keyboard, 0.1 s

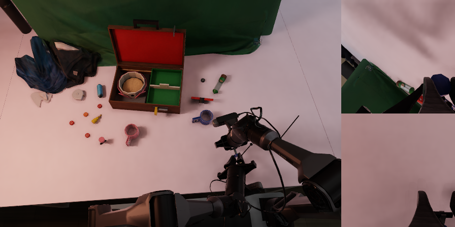R 215 850 260, 2 100 9, 96 -5 28, 32. L 235 855 204, 28 55 79, -75 64 -18, 22. Camera 903, -2 91 42, 100 2 0

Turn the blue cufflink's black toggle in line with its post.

R> d1 s2 x1 L> x7
